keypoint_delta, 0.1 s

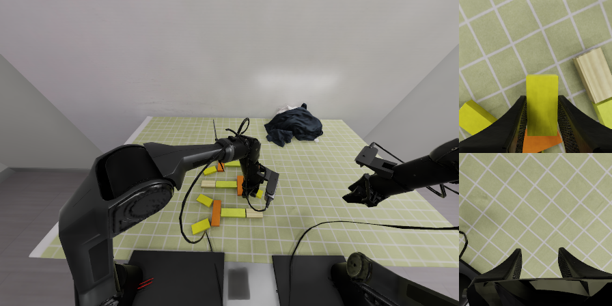R 394 387 188, -16 97 18, 76 1 65, 45. L 100 458 232, 23 97 -10, -44 1 -90, 29. Camera 504, 1 73 68, 100 -1 0

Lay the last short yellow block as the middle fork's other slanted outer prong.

R500500500497500497504500503 L501505500513500526488500474
